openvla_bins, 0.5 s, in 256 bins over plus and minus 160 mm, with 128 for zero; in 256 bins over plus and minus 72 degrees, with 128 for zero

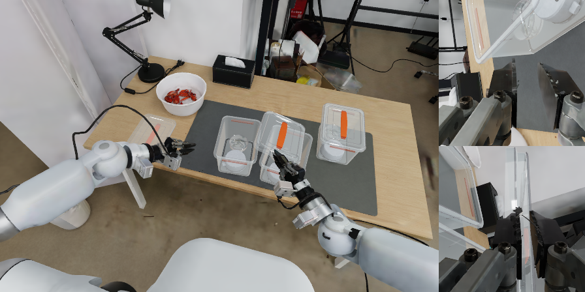R 179 23 834, -43 -74 52, 27 -65 -71, 10. L -95 3 920, 71 -12 70, -30 84 45, 19. Camera 924, -1 -58 -81

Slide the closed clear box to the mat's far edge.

139 164 152 140 150 116 0 31 121 168 139 108 183 51
